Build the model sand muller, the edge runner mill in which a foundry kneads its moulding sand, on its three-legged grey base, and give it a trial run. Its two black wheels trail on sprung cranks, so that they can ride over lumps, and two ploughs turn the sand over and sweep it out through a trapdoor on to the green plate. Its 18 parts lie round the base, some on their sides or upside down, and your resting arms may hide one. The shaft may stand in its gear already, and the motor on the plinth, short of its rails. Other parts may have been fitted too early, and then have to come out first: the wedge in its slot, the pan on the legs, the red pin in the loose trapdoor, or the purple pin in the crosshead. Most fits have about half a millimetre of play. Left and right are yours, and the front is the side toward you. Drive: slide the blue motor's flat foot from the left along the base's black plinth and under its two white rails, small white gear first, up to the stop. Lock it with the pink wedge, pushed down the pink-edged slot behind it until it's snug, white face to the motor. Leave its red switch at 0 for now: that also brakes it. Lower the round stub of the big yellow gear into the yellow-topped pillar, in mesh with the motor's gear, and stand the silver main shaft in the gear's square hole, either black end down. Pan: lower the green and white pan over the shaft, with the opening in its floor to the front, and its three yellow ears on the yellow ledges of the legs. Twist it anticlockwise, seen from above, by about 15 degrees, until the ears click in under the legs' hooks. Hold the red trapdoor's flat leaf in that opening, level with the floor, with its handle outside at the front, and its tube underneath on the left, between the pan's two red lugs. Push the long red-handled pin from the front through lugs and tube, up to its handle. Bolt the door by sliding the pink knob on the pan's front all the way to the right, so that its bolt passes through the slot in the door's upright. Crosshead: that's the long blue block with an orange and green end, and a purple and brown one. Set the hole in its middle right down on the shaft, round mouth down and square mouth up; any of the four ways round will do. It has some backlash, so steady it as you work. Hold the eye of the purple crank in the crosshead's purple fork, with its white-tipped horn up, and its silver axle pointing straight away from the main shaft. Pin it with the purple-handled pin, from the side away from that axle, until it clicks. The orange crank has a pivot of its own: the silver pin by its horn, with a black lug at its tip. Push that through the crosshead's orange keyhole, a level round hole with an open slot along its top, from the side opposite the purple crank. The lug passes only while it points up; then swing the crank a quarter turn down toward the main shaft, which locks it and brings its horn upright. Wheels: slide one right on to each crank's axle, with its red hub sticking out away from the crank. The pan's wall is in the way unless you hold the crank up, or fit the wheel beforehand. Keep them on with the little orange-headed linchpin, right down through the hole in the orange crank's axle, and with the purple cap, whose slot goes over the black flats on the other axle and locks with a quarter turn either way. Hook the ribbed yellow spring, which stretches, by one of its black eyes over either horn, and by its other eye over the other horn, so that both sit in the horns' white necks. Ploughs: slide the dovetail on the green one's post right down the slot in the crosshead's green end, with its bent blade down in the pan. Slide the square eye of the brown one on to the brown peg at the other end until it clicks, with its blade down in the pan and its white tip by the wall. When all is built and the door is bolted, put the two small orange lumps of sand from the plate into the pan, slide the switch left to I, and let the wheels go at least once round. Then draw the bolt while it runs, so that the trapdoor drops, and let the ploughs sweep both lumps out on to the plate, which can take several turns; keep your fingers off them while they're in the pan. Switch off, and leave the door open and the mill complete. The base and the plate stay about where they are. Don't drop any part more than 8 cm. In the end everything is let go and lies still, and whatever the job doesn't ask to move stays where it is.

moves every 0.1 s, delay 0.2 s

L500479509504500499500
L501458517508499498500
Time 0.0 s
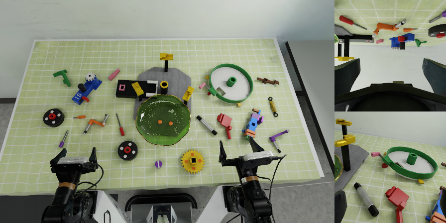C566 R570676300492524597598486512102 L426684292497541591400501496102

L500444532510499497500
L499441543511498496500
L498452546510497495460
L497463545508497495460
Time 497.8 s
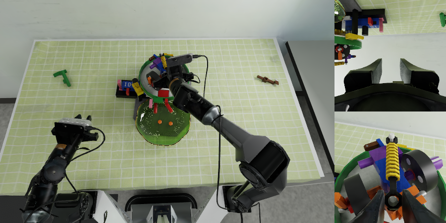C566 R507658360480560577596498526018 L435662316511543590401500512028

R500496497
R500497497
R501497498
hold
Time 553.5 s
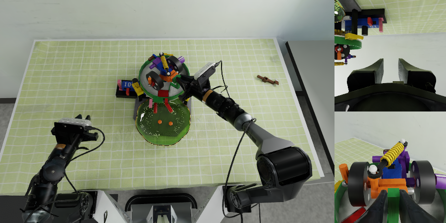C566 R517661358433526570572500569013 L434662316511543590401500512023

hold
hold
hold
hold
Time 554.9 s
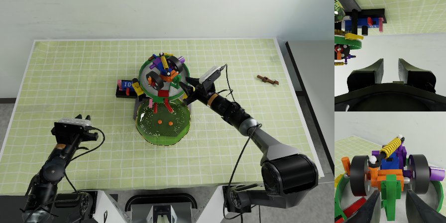C566 R523661353434527570573499569026 L434662316511543590401500512023

R531495517505508491500
R533495524506509489500
R535495529506510488500
R535497530506510487500
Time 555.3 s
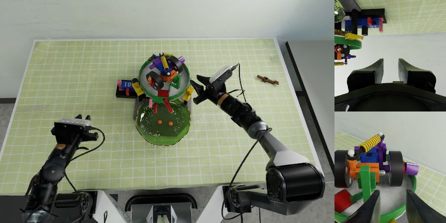C566 R533659356441528576577491563026 L434662316511543590401500512023

R537499531505511487500
R539499531504512487500
R538499529503512487500
R540500528503512487500
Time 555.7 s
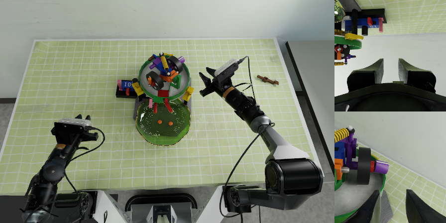C566 R543659365452530583580476555026 L434662316511543590401500512023

R541500528502512487500
R541501527502511487500
R542501525500511487500
R544502524500511486500
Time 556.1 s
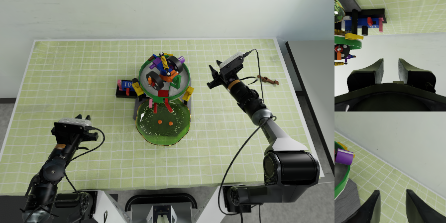C566 R554659374467532589582463544026 L434662316511543590401500512023

R543502522499511487500
R544503520498511486500
R545504519497511486500
R545505518497510487500
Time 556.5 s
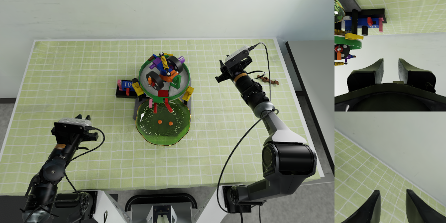C566 R566661382481536591579450536026 L434662316511543590401500512023

R546506516496510487500
R547507515495510487500
R546507513495510487500
R546509511493509487500
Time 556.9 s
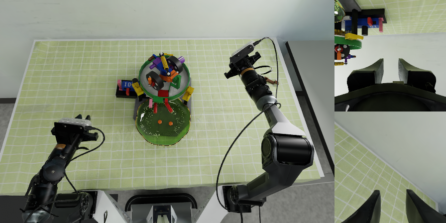C566 R579664388496541591574440530026 L434662316511543590401500512023

R547510510492509487500
R546511508492508488500
R546512506490507489500
R546513505489506488500
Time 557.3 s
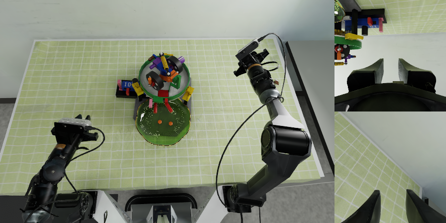C566 R593668392510547588567432529026 L434662316511543590401500512023

R544513503488505489500
R543516501487505491500
R543518499486504491500
R539518498487503492500
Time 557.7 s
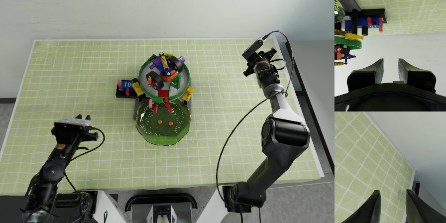C566 R606673394522555581559427534026 L434662316511543590401500512023

R539520496486502493500
R539522495484501494500
R534519495485500495500
R533522492484498496500
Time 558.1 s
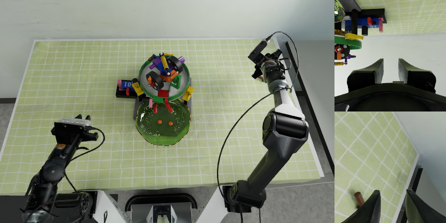C566 R618680394529564571553428544026 L434662316511543590401500512023

R532524490483496497500
R527520491486496498500
R525523489485493499500
R523524489485492501500
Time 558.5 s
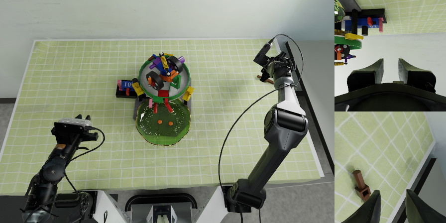C566 R628689393530575559547434559026 L434662316511543590401500512023

R519518491488493501500
R516517490489492502500
R513515491490492502500
R511513492491491502500
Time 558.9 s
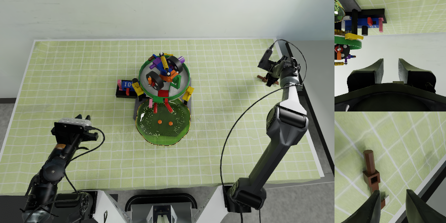C566 R635697390525583550541444572026 L434662316511543590401500512023

R509511492493493502500
R507509493494493503500
R507507494496494503500
R506505494496494503500
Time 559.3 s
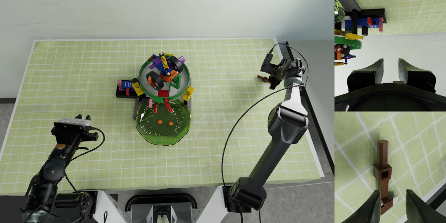C566 R637702388518588544534452581026 L434662316511543590401500512023

R506505494496494502500
R505505494496495502500
R505505494496495502500
R505504495497496502500
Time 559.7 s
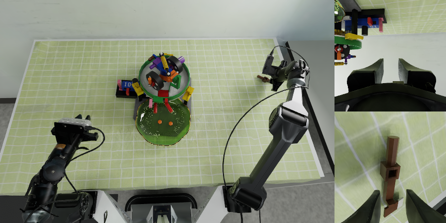C566 R638705387513590541529457585026 L434662316511543590401500512023

R504501496
R503499497
R503497497
R503497498
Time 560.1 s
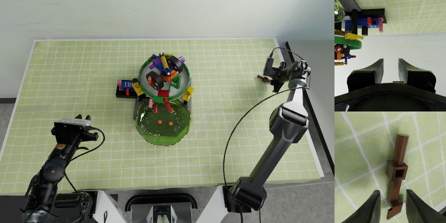C566 R639707386509591539526459588026 L434662316511543590401500512023

R503497498
R503497498
R502499498
hold
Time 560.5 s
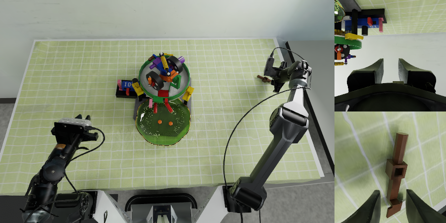C566 R639706386509591539526460588026 L434662316511543590401500512023

hold
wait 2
R499502502500505500500
R499504504500509500500
R499506505500510500500
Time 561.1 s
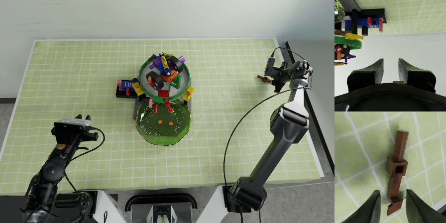C566 R640706385509592539527460588026 L434662316511543590401500512023

R499507507501510499500
R499506509501511499500
R499505509501511499500
R501503507501507498500
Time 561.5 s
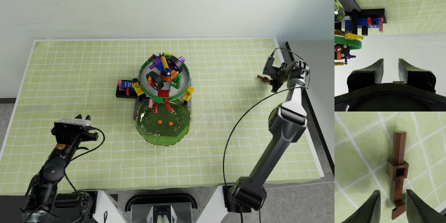C566 R639708386512592537537461585026 L434662316511543590401500512023

R501501504501503498500
R501500503
R501499503
R500499503
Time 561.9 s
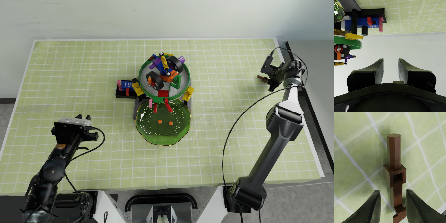C566 R639709387515592536543461582026 L434662316511543590401500512023

R500499503
R500499502
hold
hold
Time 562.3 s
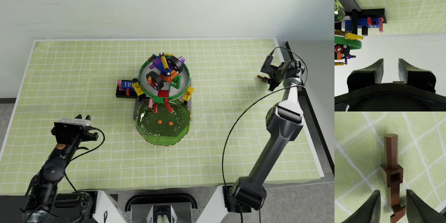C566 R639709388516592537542460581026 L434662316511543590401500512023

R500503501
R501506502
R501506502
R502508503
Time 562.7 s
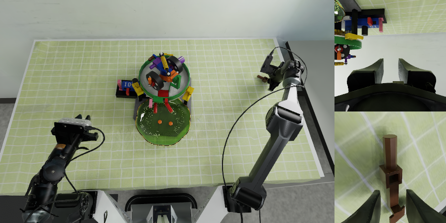C566 R639709388516591537542459581026 L434662316511543590401500512023

R502507504
R502504505
R502504505
R502506505
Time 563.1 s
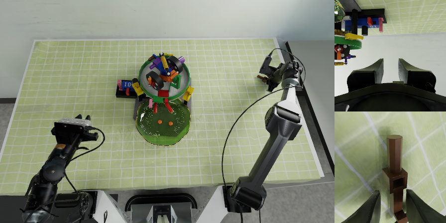C566 R639712388516592537542460581026 L434662316511543590401500512023

R502506504
R502503503
R501502502
R501501501
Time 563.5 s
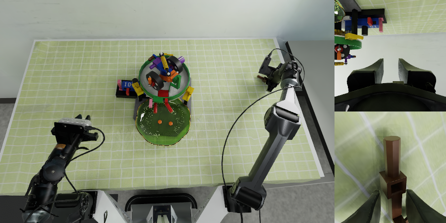C566 R640713389516592537542460581026 L434662316511543590401500512023

R501502501
R501502501
R501502501
hold
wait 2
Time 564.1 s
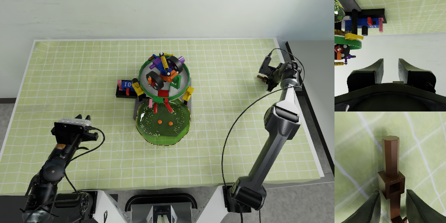C566 R640713390517591537542459581026 L434662316511543590401500512023

hold
R502502499
R503502498
R503502498
R502502498
R503502498
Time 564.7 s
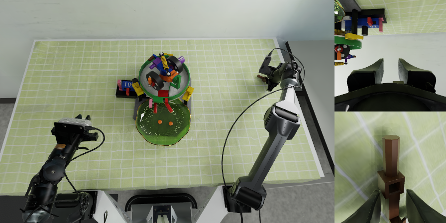C566 R640713390517591538542459581026 L434662316511543590401500512023

R503502498
R502502497
R502502497
R501502497
R501502497
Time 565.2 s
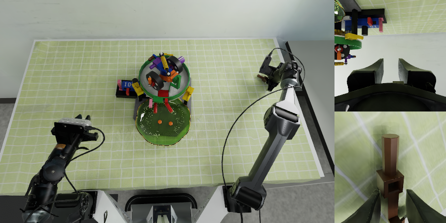C566 R641713390517591538542459581026 L434662316511543590401500512023

R501502498
R500502498
R499502499
R499502499
R499502499
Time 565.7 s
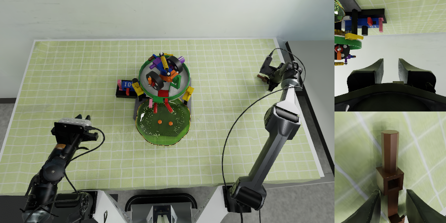C566 R641713390517591538542459581026 L434662316511543590401500512023

R499502499
R499502499
R499502499
R499502499
R499501499
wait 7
R499501499500500500473
R499501500500501500473
R500499501500501500486
R500499501500500500486
R500499501500500500486
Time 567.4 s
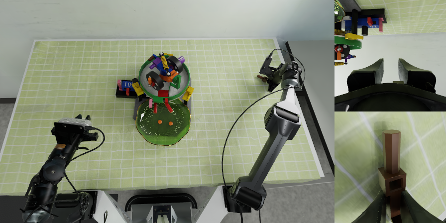C566 R641714390517591537542459581014 L434662316511543590401500512023

R501498502
R501498502
R500499502
hold
hold
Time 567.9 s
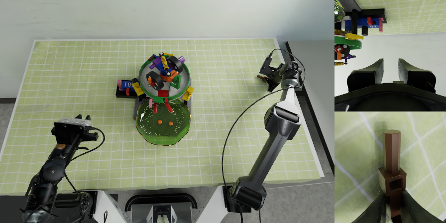C566 R641714390517591537542460581014 L434662316511543590401500512023

R498490498
R497482495
R496475493
R495467493
R498468498503500498490
R501473502504500498490
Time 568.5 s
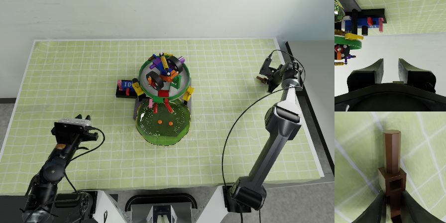C566 R640713387515593534543463582014 L434662316511543590401500512023

R502480504504500498490
R501484503503500498490
R502484504503500498490
R502484504503500498490
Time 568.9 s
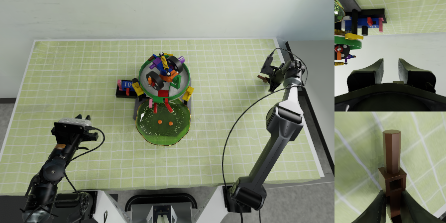C566 R639710386515593534543463582014 L434662316511543590401500512023

R501485504503500498490
R501488504503500499490
R501492503
R501497502
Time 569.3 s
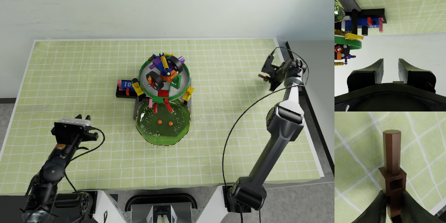C566 R639707386516592535542462582014 L434662316511543590401500512023

hold
hold
hold
hold
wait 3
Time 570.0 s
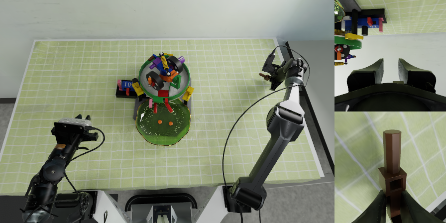C566 R639706387516592536542461582014 L434662316511543590401500512023

hold
R486483498501499501490 L512483499503507501500
R472465495502497503490 L525467499507513501500
R461463497503495504490 L531461498508516502500
R455470500502494506490 L530463496508516501500
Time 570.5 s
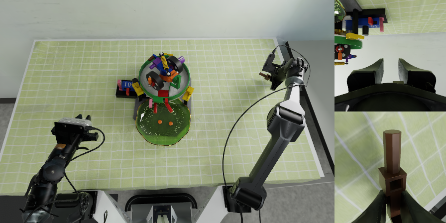C566 R639703386516591537542460581014 L436660316513542590401499515023

R452481501501493507490 L528468494507515501500
R463493499499495506490 L522476495505511501500
R464494497499495506490 L521477495505511501506
R463491496499495506490 L522477494505512500506
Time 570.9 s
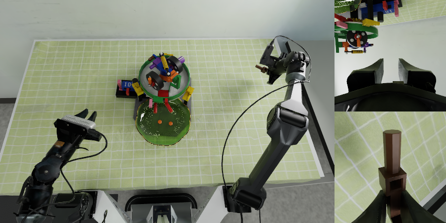C566 R626690388510590543540456581014 L444650315527535590405495530023

R458488496500494506490 L525475492506514501500
R465491496499494505490 L521480493505511501500
R463491495500494505490 L520480493505511501500
R459491494500493506490 L522480491505512501500
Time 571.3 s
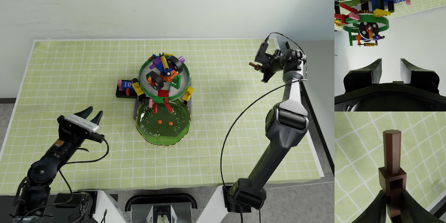C566 R616685387504589546538457582014 L451644314537531587409491541028

R457489493500493507490 L525477490505514501500
R466491496500495505490 L521482491504512500500
R464491494500495505490 L521482490504512500500
R461491491499494506490 L522481489505513500500
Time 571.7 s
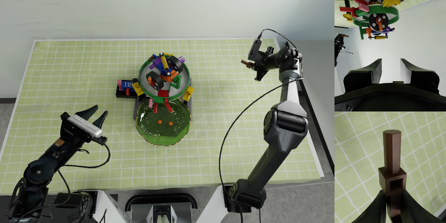C566 R604680387496588548535456583014 L457638312546528584415487551028

R456489489499493507490 L525479488506514501500
R465492491499494506490 L520484491504512500500
R465493490499494506490 L520485491504512500500
R462492488499494506490 L521486490503513500500
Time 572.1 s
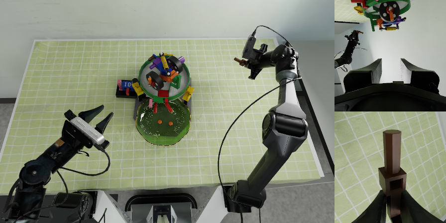C566 R594674385489586550533456584014 L463633309556524579422482560028

R457491485499493507490 L523483489504514500500
R465493488499494506490 L519486491503511500500
R464493486499493506490 L519487490504512500500
R461492484499493506490 L520487489504513499500
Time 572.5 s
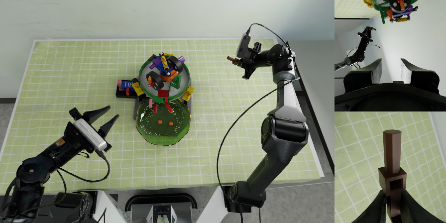C566 R583669382481584551531456584014 L468628306565521573430478568028

R458491482499492507490 L522485487505515499500
R467494485499494505490 L518487489503512499500
R466494484499494506490 L518487489503512499500
R463493481498493506490 L519488488503513499500
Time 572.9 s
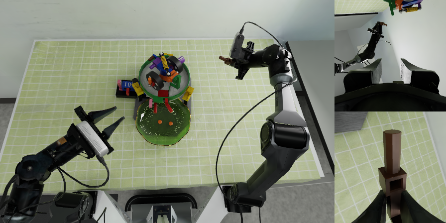C566 R573664379473582551528456585014 L474625303573518566438474574028

R460490479499492507490 L521487487504515499500
R468493482499493506490 L517489489503513499500
R468493480499493506490 L517489489503513498500
R465493478498493506490 L518489488503514497500
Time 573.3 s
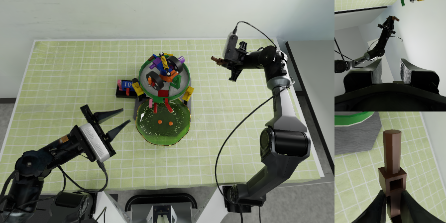C566 R562660374465579551525456586014 L479622300580516558448471580028

R461492475498492507490 L520488487503515497500
R469494480498494506490 L516490489503512497500
R468494478498493506490 L510492493501508498500
R466494475498492506490 L506495497501505498500
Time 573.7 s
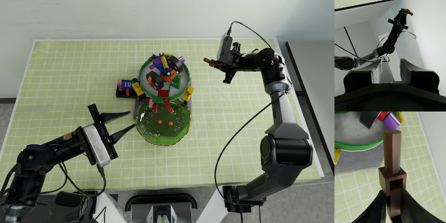C566 R553655368458576550523456587014 L484620297587514548458469585028

R463492471499492507490 L504496498500503498500
R471495476498493506490 L503496499
R471494475498493506490 L503497499
R469493473498492506490 L503497499
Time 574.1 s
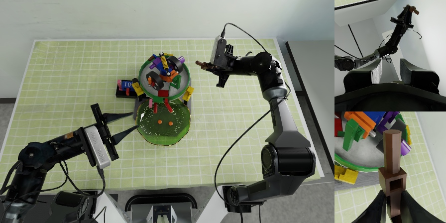C566 R543651362450572548520456588014 L485619296589513545461468586028

R466492468499491507490 L502498499
R472495474498493506490 L501498499
R473495473498493506490
R471495470498492507490
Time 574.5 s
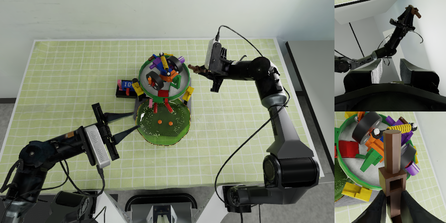C566 R535646354442568545517456588014 L486618296589512543462469587028

R469493466498491507490
R475495473498493506490
R475495471498493506490
R474495467498492506490
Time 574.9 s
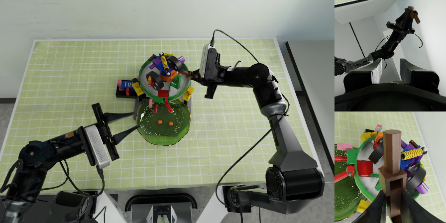C566 R527642346435563542514456589014 L486618296590512543462469587028

R472493463498491507490
R477495471498492506490
R478496470498492506490
R477496466498492507490
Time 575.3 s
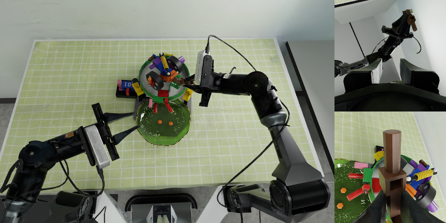C566 R519638336428558537511456589014 L486618296590512543462469587028

R475495460498491508490
R480496469498492506490
R481495470498493506490
R480495466498492507490
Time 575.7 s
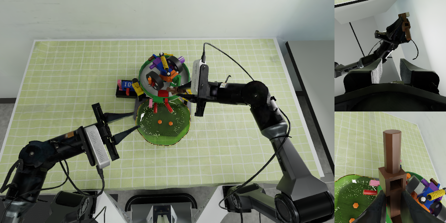C566 R513635326421553532507456590014 L486618296590512543462469587028

R479496463498492507490
R482497469498493506490
R482500477498495505490
R482503483498496504490
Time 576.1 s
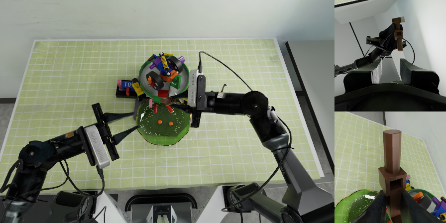C566 R507631315415547525503457590014 L486618296590512543462469587028

R483505487498497503490
R485505488498497503490
R488505490498497502490
R490505491498498502490
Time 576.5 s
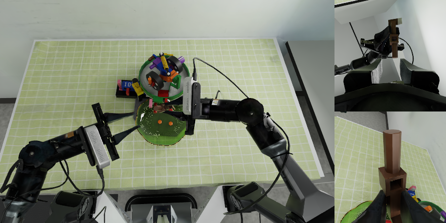C566 R502631310412543522502457590014 L486618296590512543462469587028

R490505492498498501490
R491505492498498501490
R491505492498498501490
R492505493497498501490
